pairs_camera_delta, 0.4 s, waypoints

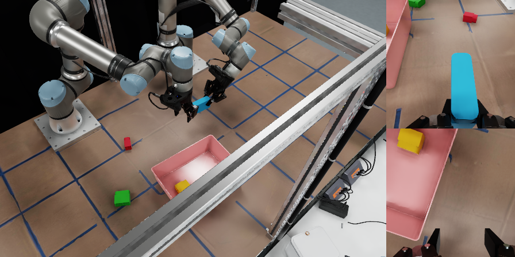R -42 -49 1261, -1 64 77, -83 -44 35, 58. L 62 -128 1450, -60 74 31, -54 -66 53, 31. Camera 1172, 1 -64 -77

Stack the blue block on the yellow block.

R: position x=+0 y=+0 z=+2 rotation rx=+0.0 ry=-0.1 rz=-0.1 grip=-1 | L: position x=-75 y=+82 z=-107 rotation rx=-0.2 ry=-13.6 rz=-16.1 grip=-21
